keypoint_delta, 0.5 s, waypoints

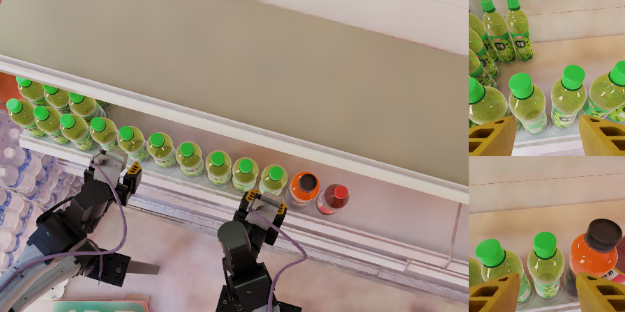R 78 1250 178, 36 42 83, 92 -1 -39, 45. L -245 1245 261, 33 50 80, 92 -1 -38, 50. Camera 1495, 0 98 22, 100 0 0

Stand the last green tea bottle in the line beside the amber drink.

done
